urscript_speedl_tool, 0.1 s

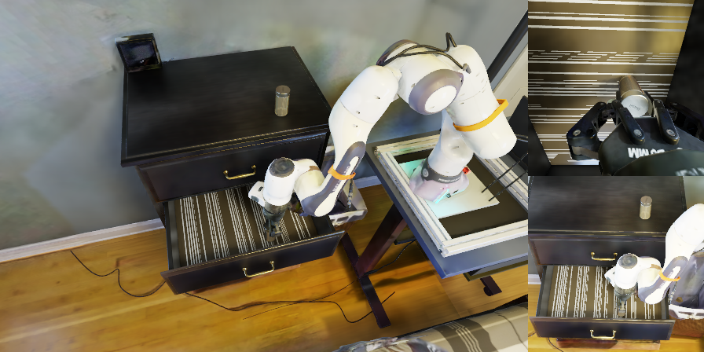R 43 993 530, -5 100 -2, 26 0 -97, 45. Camera 658, 1 79 61, 100 -2 0

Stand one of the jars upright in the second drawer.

speedl(in_tool([0.005, -0.001, 0.000, 0.00, 0.00, 0.00]), a=5)
rq_move(241)
